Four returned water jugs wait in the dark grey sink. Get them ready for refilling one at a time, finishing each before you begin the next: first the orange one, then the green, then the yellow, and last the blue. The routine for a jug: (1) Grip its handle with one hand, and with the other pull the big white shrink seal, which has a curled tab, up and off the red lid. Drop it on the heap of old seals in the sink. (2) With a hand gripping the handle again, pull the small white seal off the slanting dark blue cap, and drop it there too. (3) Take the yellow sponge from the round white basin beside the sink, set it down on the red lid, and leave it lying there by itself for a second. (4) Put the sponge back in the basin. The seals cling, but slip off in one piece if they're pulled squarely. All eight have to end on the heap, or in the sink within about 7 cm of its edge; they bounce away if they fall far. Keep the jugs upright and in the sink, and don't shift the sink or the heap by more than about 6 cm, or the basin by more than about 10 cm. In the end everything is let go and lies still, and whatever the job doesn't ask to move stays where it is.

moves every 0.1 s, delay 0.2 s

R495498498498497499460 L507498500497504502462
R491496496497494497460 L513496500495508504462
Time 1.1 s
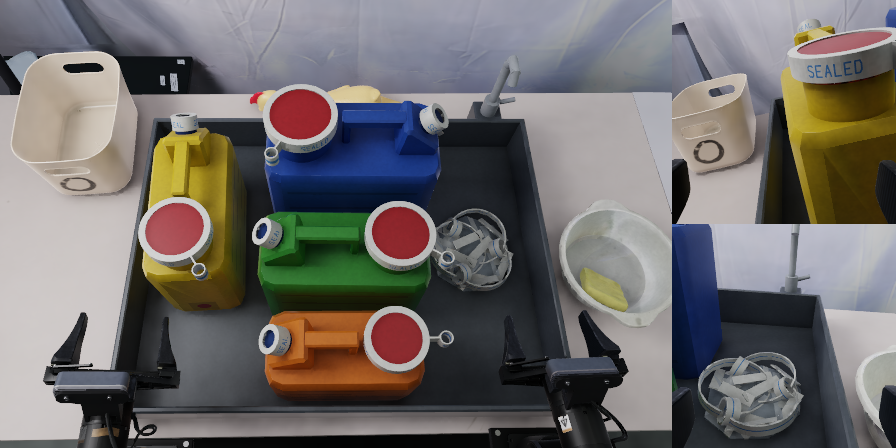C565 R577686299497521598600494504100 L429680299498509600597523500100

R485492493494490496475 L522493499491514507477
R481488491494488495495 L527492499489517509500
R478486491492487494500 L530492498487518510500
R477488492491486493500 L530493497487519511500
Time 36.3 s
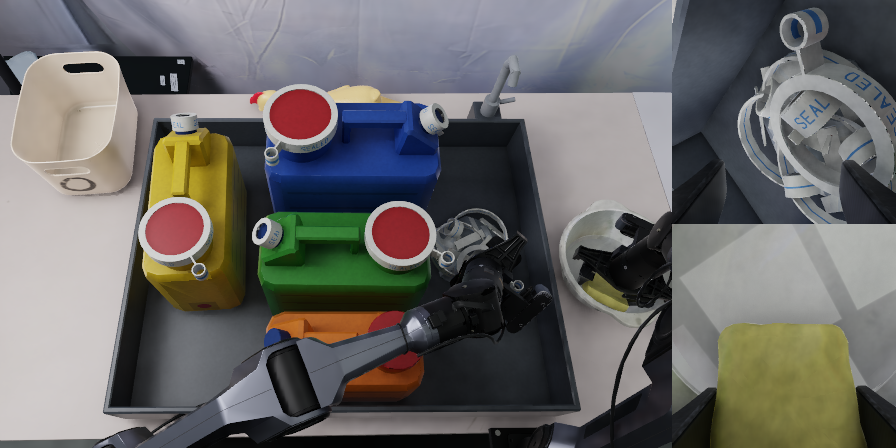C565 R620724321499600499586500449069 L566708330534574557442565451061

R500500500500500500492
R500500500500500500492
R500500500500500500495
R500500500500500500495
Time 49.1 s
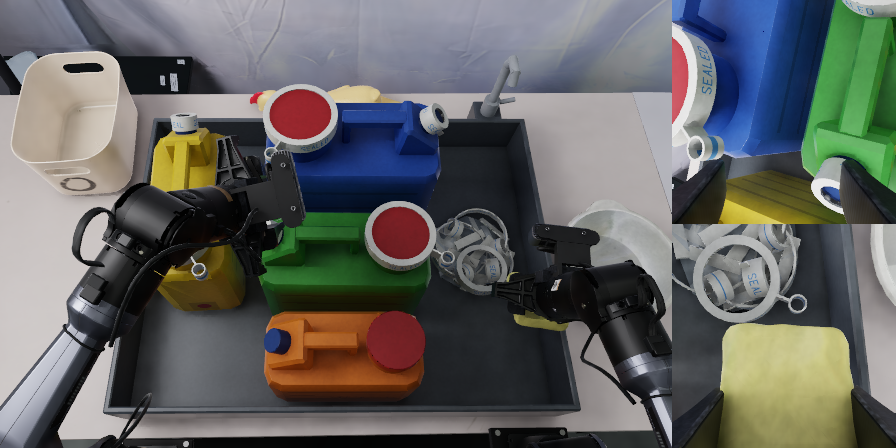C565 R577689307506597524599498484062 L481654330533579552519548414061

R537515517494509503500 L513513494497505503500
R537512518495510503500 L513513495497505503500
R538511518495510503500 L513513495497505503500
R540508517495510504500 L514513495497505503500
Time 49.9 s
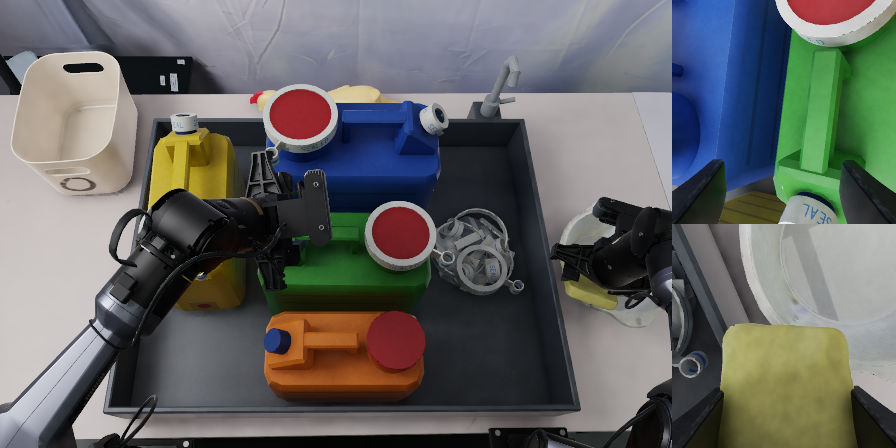C565 R603697316505600508593498462062 L489659326536582545509545411061

R532524508491509507500 L516512494497506503500
R527531507491508507500 L516512494497506503500
R523533506491507507500 L516511494498506502500
R514524504494505505500 L512509496498505502500
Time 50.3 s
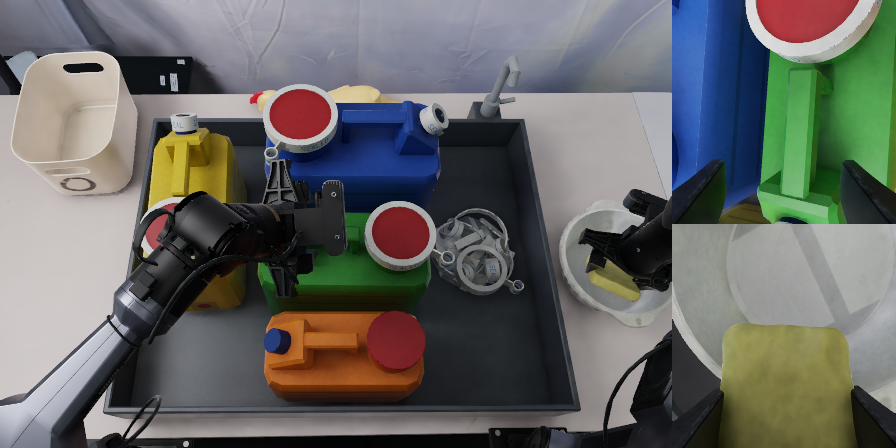C565 R613701320502600500589498454062 L493661324537583542505543410061

R507523502497503503500 L509507498499503502500
R503522501499502502500 L506505500
R502523501 L505504500
R501520501 L503504501
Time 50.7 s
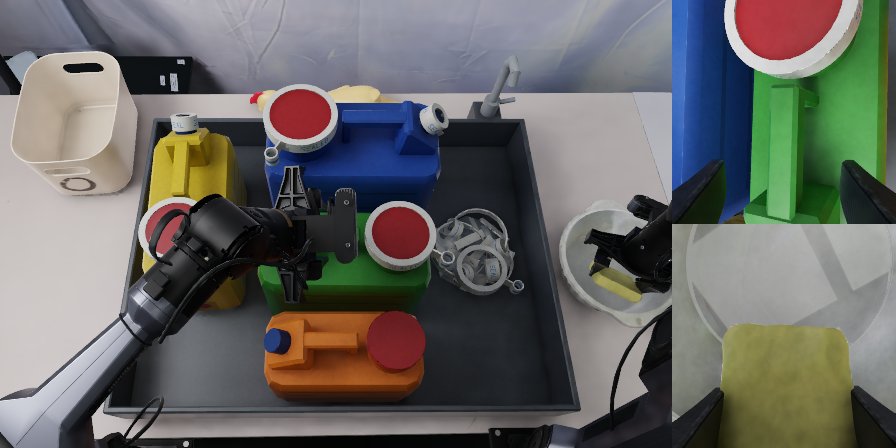C565 R619711321497600491586498449062 L496663322537584539500541409061

R501518501 L503504502
R501516501 L502504502
R500515500 L502504502
R500515500 L502503502
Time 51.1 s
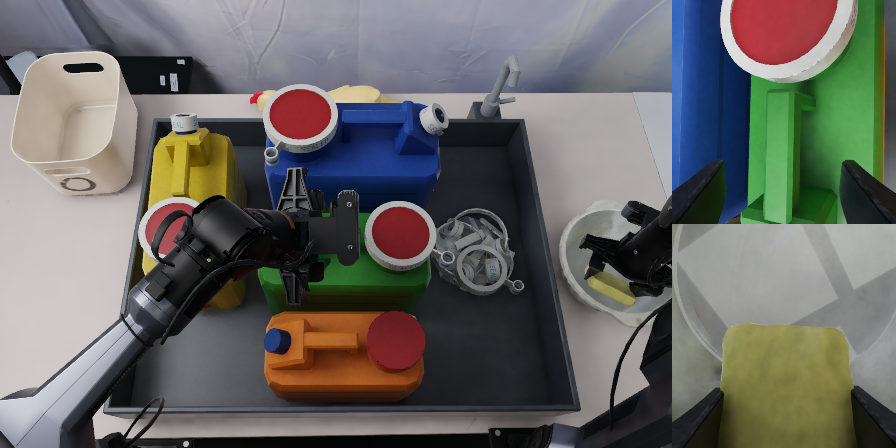C565 R619716321496600491586498449062 L497663322538584538500541409061

R500514500 L501501502
R500514500
R500513500
R500510500
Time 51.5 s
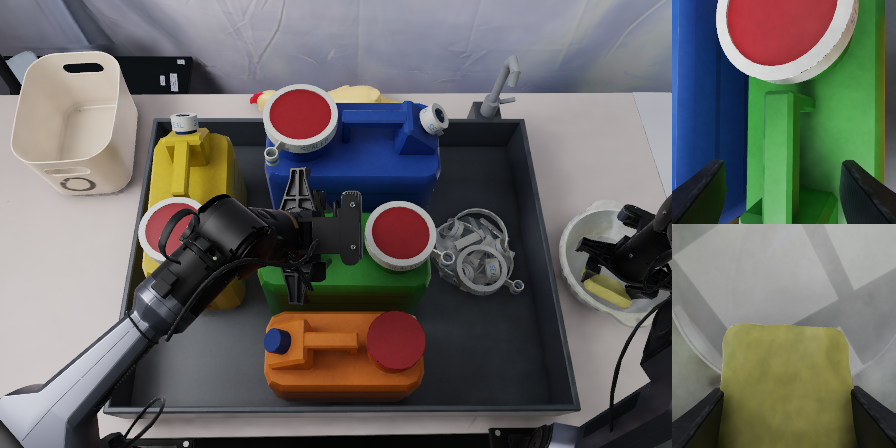C565 R619718321496600491586498449062 L497664322537585538499541409061

R500508500
R500506500
R500505500
R500505499
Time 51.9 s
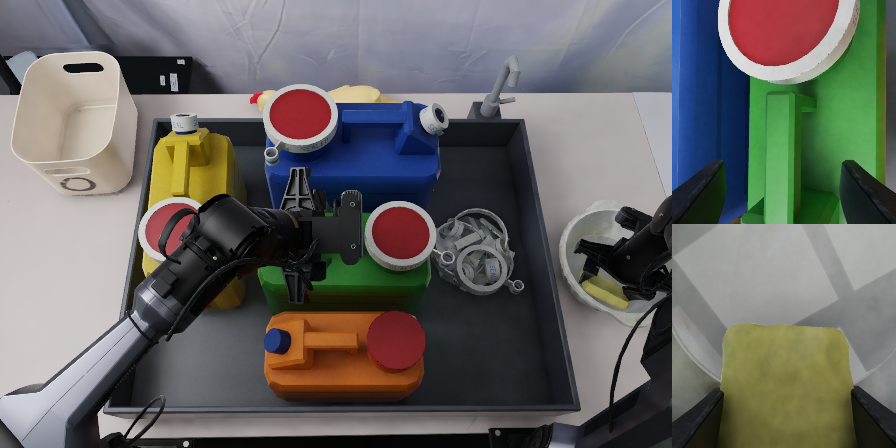C565 R619720321496600491586498449062 L497664322537585538499541409061

R500505499
R500504500
R500503500
hold
hold
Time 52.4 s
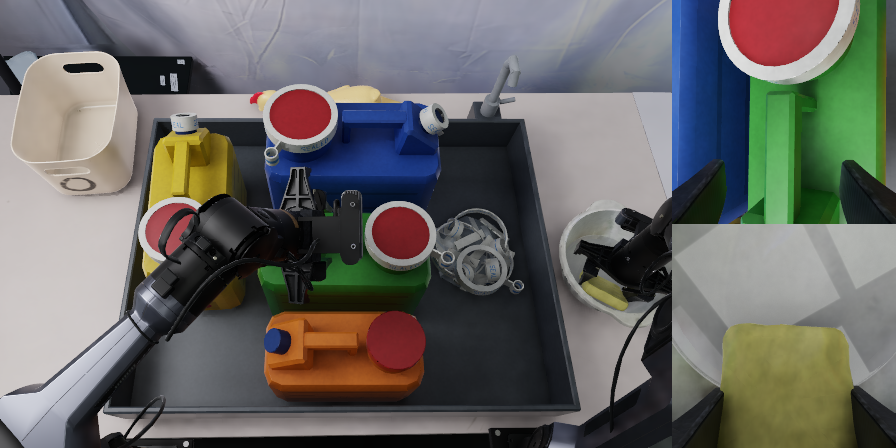C565 R619721321496600491585499448062 L497664322537585538499541409061

hold
hold
R500500500499500501528
R500500500499500500528
R500499500499500500516
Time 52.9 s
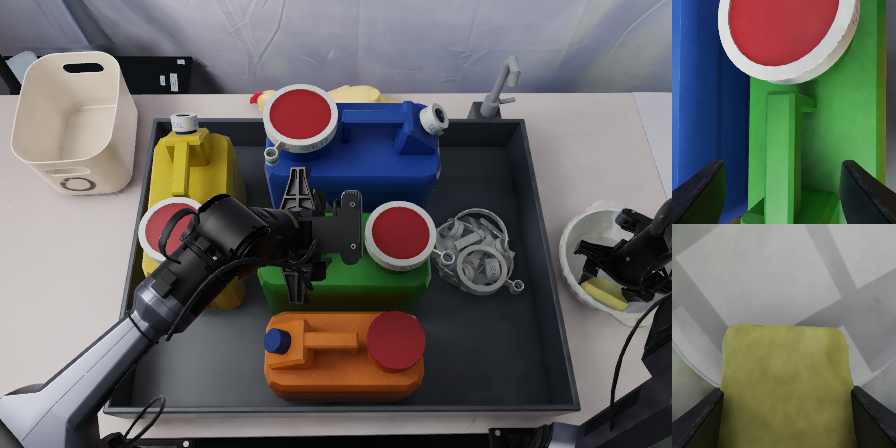C565 R619722321495600491585499448062 L497664322537585538499541409061

R500498501
hold
hold
hold
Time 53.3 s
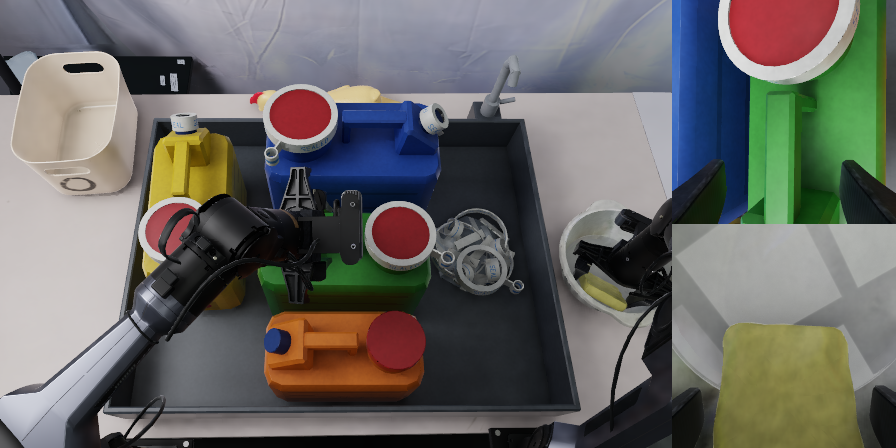C565 R619722321495599491585499448089 L497664322537585538499541409061

R499492500
R499485500
R499479500
R500474500
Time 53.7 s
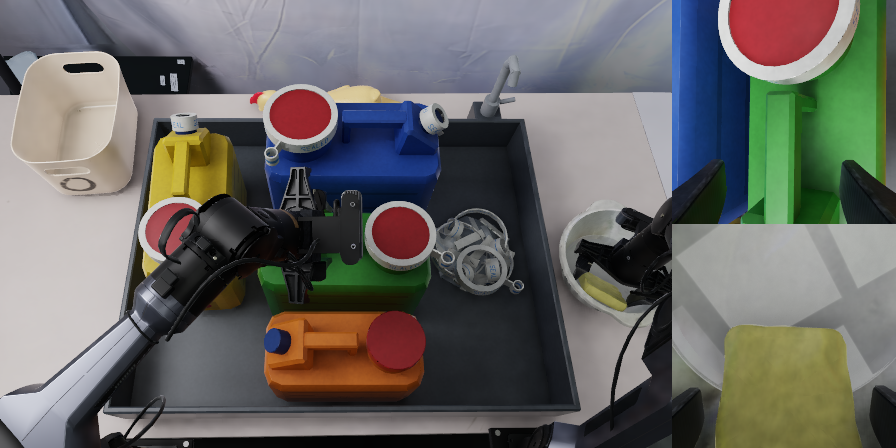C565 R620721321495599491585499448089 L497664322537585538499541409061

R500472500502499500500
R499471500503499499500
R489467500507493499500
R479463500511487500500
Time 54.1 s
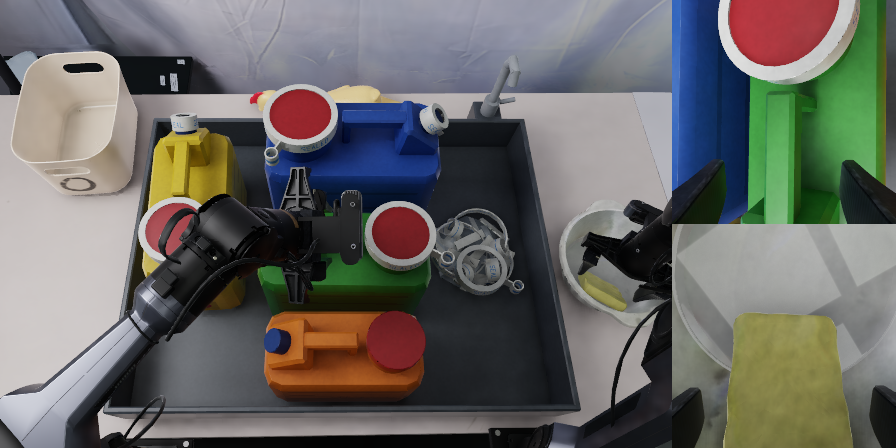C565 R620714322495599491585499448089 L497664322537585538499541409061

R469464498512483501500
R462469496511480501500
R459473495510480502500
R459476495510480502500
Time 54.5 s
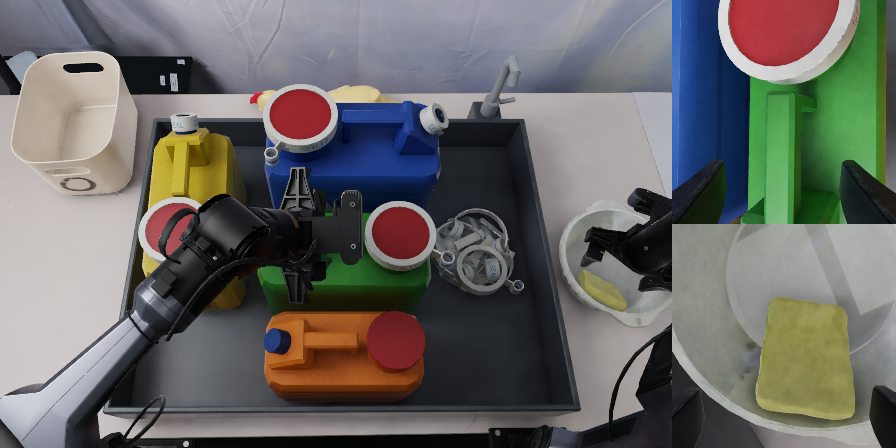C565 R615703322496600502591504458089 L497664322537585538499541409061

R458477495511480502500
R458477495511480501500
R458477495511480501500
R458478495511480501500
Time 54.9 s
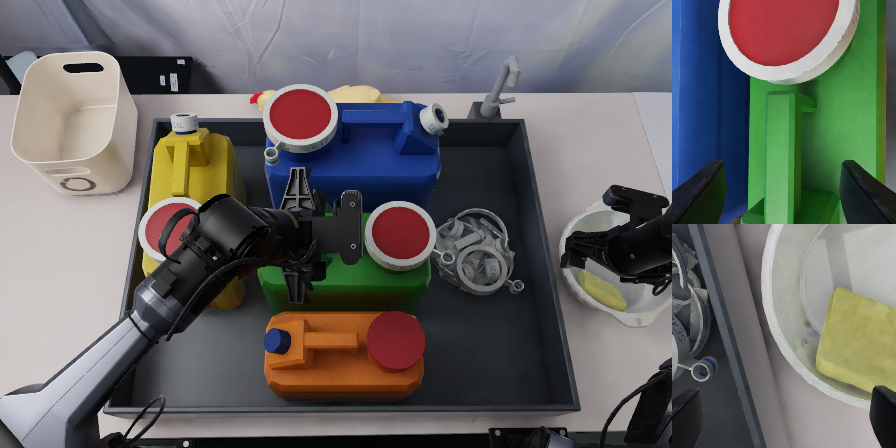C565 R602694321493599513597510480089 L497664322537585538499541409061

R458478494512480501500
R457479493512480501500
R457479493512480501500
R458479493512479502500
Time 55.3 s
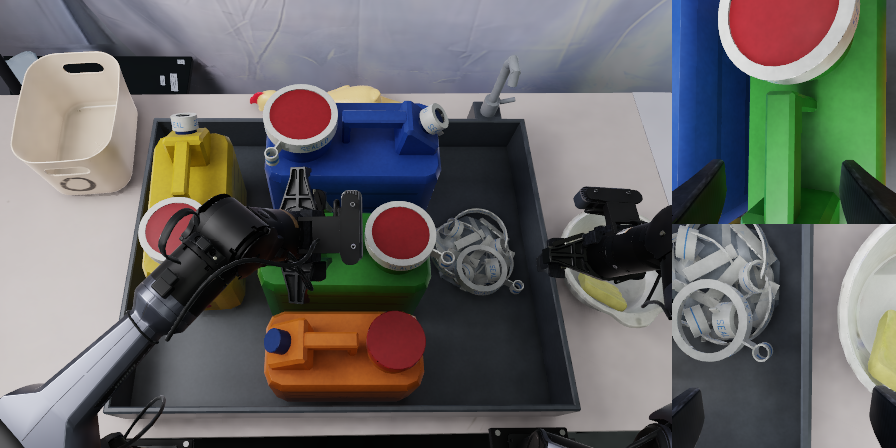C565 R591688320489597522599511499089 L497664322537585538499541409061

R458478492512479502500
R458478492512479502500
R458478491512479502500
R459478491512480502500
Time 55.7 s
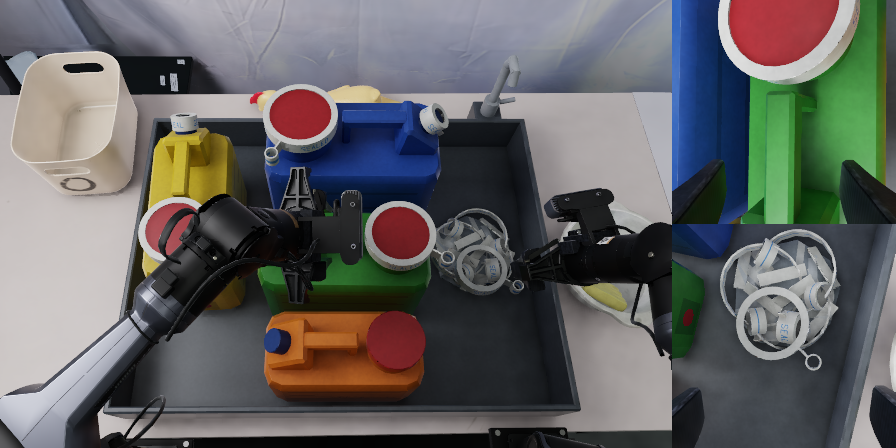C565 R576679318480592533596511526089 L497664322537585538499541409061

R459478490512479502500
R459477490512479502500
R462479491511481502500
R467481493510484502500
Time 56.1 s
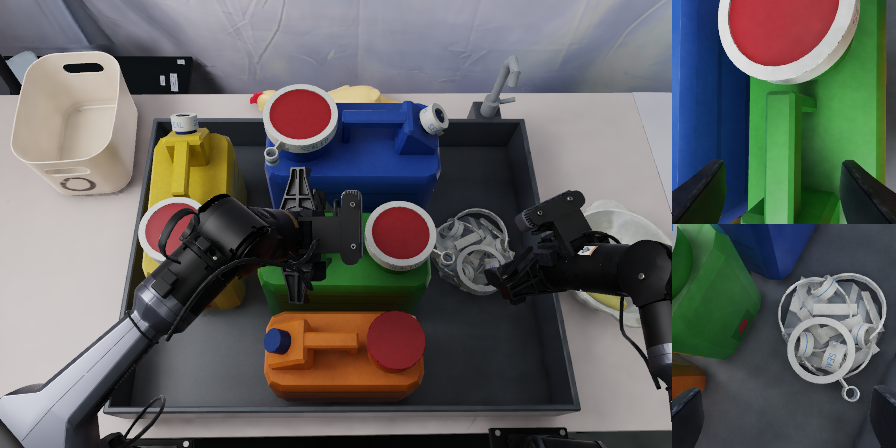C565 R563672315470587539587508548089 L497664322537585538499541409061

R474483495509487502500
R481486497508490501500
R484489499507492501500
R485491500507493501500
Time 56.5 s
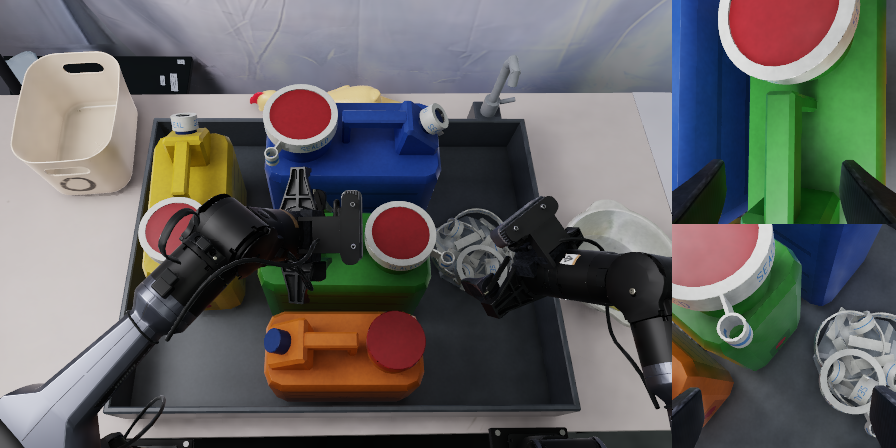C565 R554668312461583540578506563089 L497664322537585538499541409061

R487491502507494501500
R488491502506495501500
R489492502506496502500
R489492503506496502500
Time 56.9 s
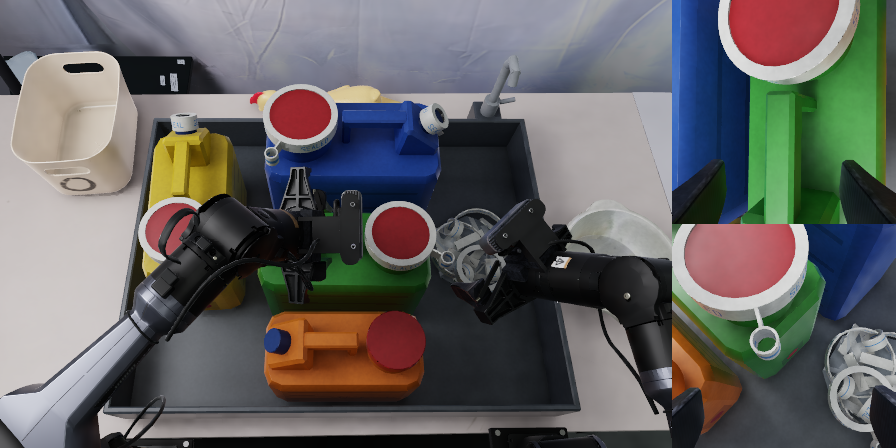C565 R550667312458582540573504568089 L497664322537585538499541409061

R489492503506496502500
R492493502505497501500
R495495502504498501500
R497495503504499501500
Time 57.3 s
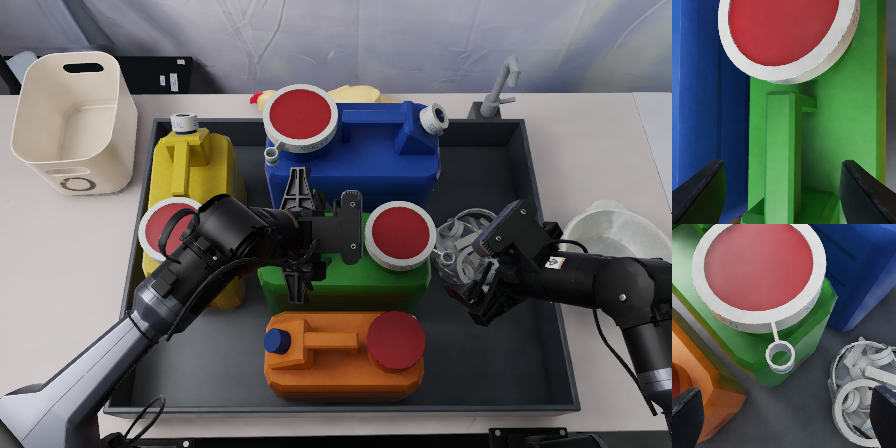C565 R547665312455580540569503572089 L497664322537585538499541409061

R497495503504499501500
R498495503504500501500
R498496502503500500500
R499497502
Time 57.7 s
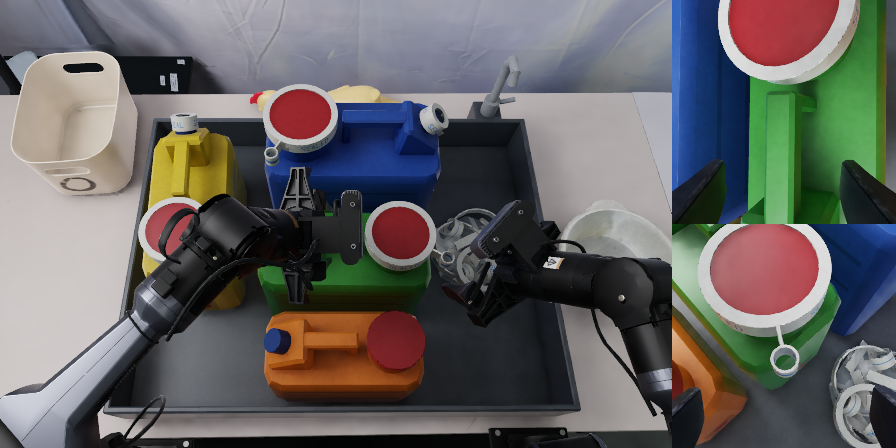C565 R546665312455580540568502573089 L497664322537585538499541409061

R499498501
hold
hold
hold
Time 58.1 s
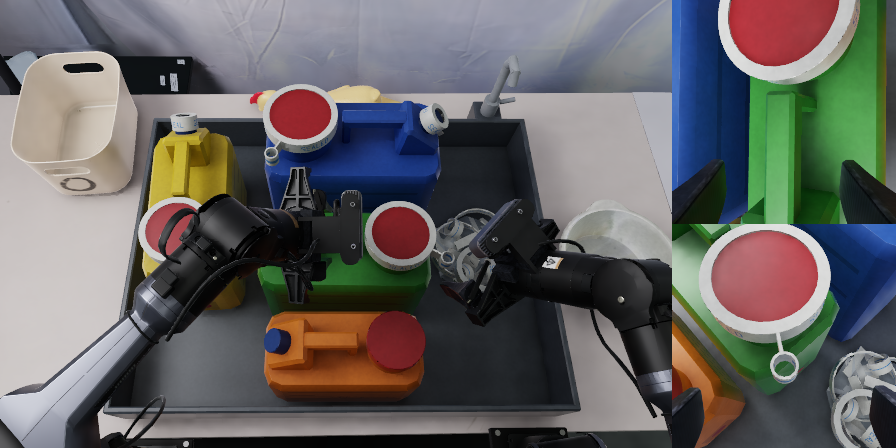C565 R545664312454578542568501573089 L497664322537585538499541409061

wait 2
R497505503501500500495 L503506503
R494511506501500500495 L506513506
R492517509500501500492 L509518508500501500500
R491521509499501500492 L509520508
R492521508498501500492 L508518507
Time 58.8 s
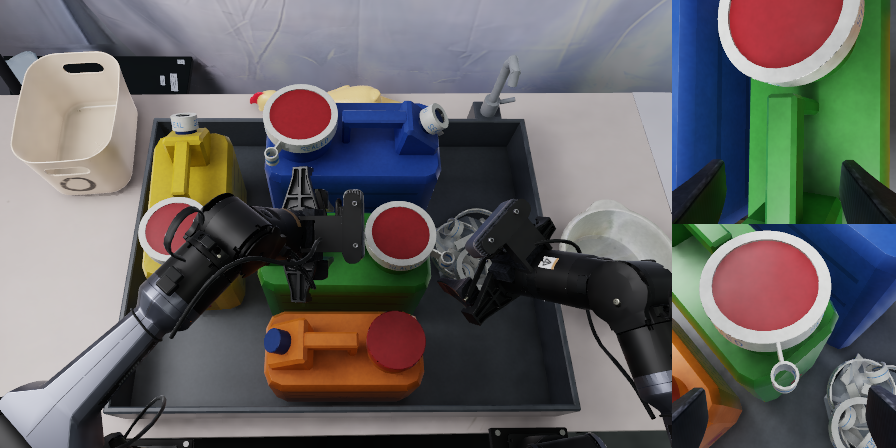C565 R544665313454577544568499573084 L498666323537585538499541409061

R495517506497501500492 L506513504
R497515505497501500492 L505511503
R497515504497500499492 L505510502
R496515504497500499492 L505510502
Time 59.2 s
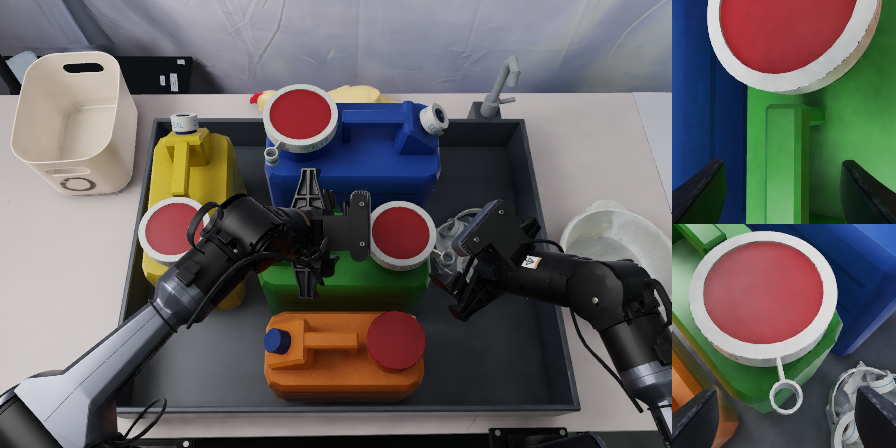C565 R541668315454576545568498573073 L500671326536585538499541409061

R496515503497500500493 L505510502
R496515503 L505511502
R497515503 L505510502
R497513502 L504508501
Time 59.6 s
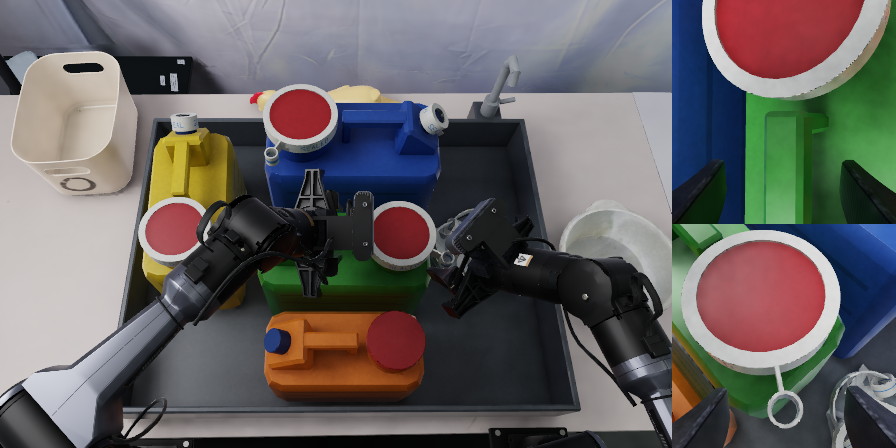C565 R540670317454577545568498573061 L501673327536585538499541409061

R498510501 L503505500
R498509500 L502503499
R499508499 L501503498
R499508499 L501503499
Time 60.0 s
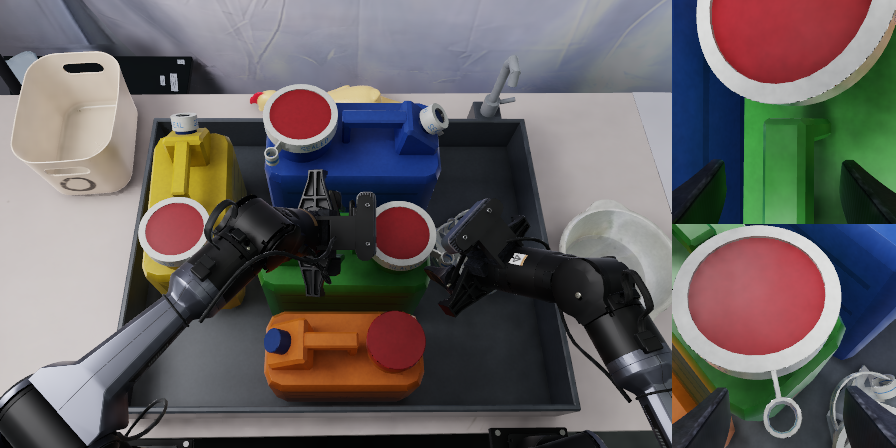C565 R540672318454577545568498573060 L502675328536585538498541409061

R499508499 L501503499
R499506499 L501502499
R500504500 L501501499
hold
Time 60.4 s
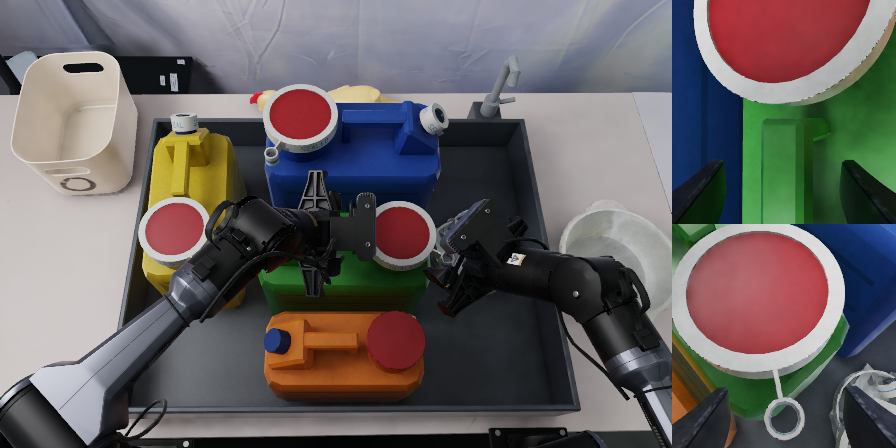C565 R539673318454577544568500573060 L502675328536585538498541409061

hold
hold
hold
R500500500501500499460 L500500500500500500460
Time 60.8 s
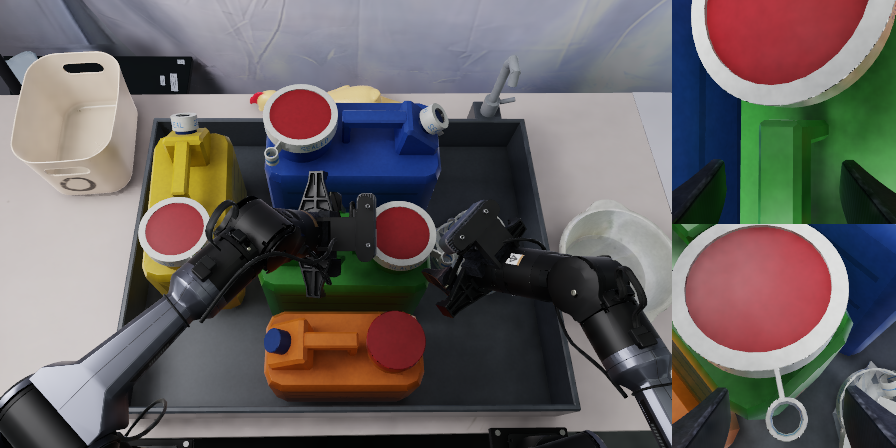C565 R539674318454578543569501573060 L502675327537585538498541409061

R500500500501500499460 L500500500500500500460
R500500500500501500460 L500500500500500500460
R501500500500500500474 L500500500500500500473
R501500499500500499483 L500500500500500500475
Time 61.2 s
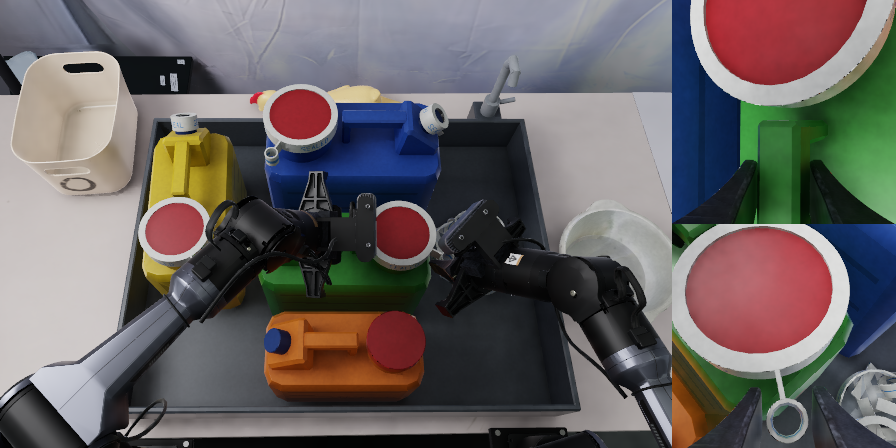C565 R539674318454577543568500573022 L502676327537585538498541409026

R501500499500500499483 L500500500500500500475
R500500499500500500483 L500500500500500500475
R500493499
R500486499
R501480499
R500475499
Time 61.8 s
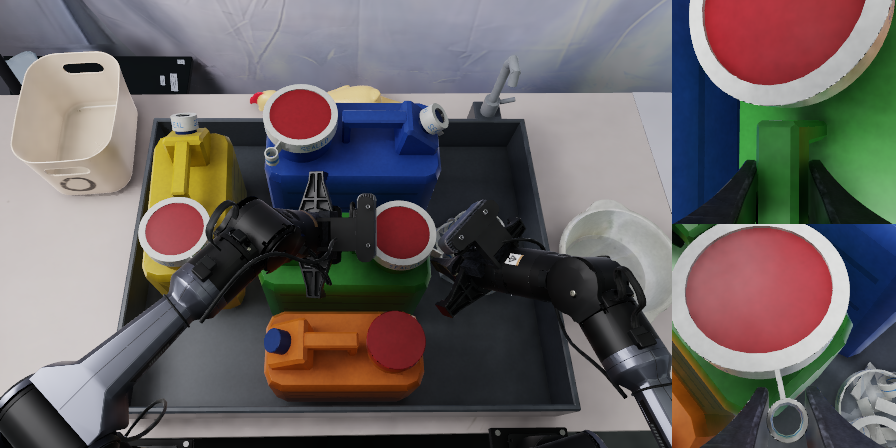C565 R539674318454578543568500573018 L502676327537585538498541409026

R504474501501501501490
R509476502
R523481504500504501490
R534484507500505501490
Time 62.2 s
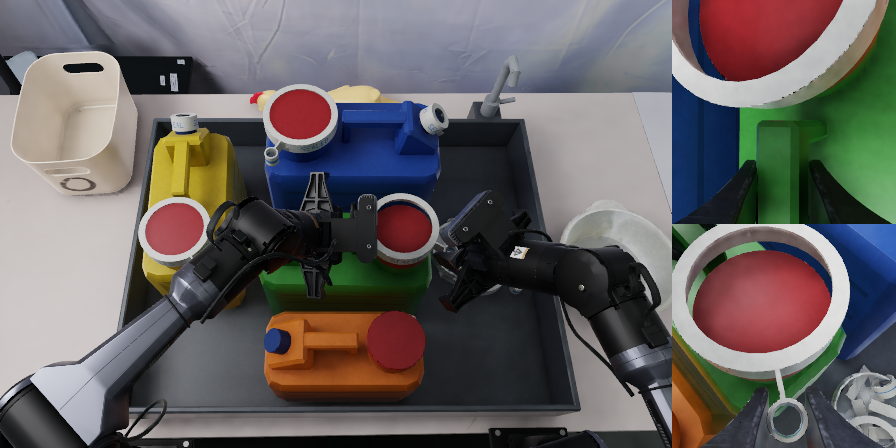C565 R540668318454578543569500573018 L503676327537585537498541409026

R539488508501506501490
R540490508501505501490
R540497508501505501490
R540501508500504501490
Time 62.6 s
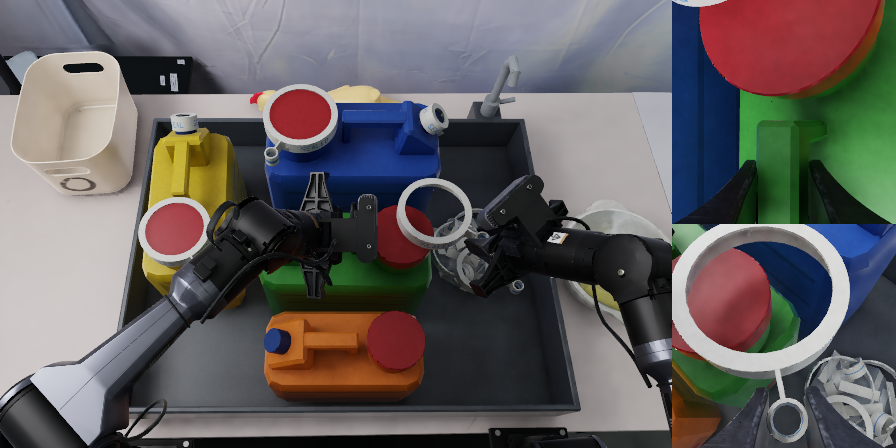C565 R549665321457578546573500568018 L503676327537585537498541409026

R536512508498503500490
R532522507496502498490
R524531507495500497490
R519538507494499497490
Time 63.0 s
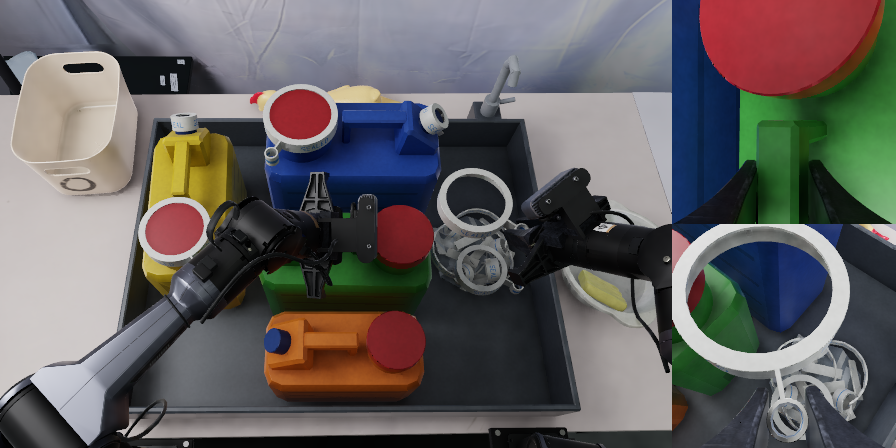C565 R564666324462578549578499562018 L503676327537585537498541409026

R515540509495498496490
R513542511495498495490
R510542511495498494490
R508543511495498494490
